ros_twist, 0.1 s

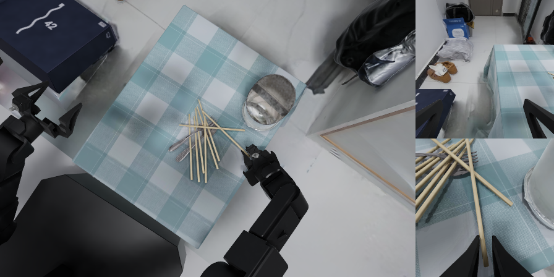R 582 -257 13, 28 68 -68, 93 -37 1, 15. L 441 220 176, 93 -2 -37, -2 -100 0, 99. Camera 486 -180 936, 8 5 -100, 53 -85 0

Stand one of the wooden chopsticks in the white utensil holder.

right_twist: {linear: {x: 0.003, y: 0.004, z: 0.003}, angular: {x: -0.02, y: -0.01, z: 0.03}}
right_gripper: {position: 0.009}
left_twist: {linear: {x: 0.000, y: 0.000, z: 0.000}, angular: {x: 0.00, y: 0.00, z: 0.00}}
left_gripper: {position: 0.099}
